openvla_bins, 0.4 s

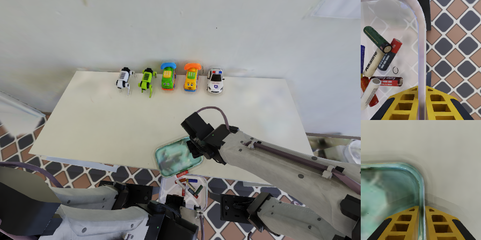R 72 108 552, -7 22 97, 93 -33 14, 5. L 4 332 508, 34 33 88, -12 94 -31, 2. Camera 563, -3 -44 -90

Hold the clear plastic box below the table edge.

151 153 115 132 153 178 0 128 128 128 128 128 128 0
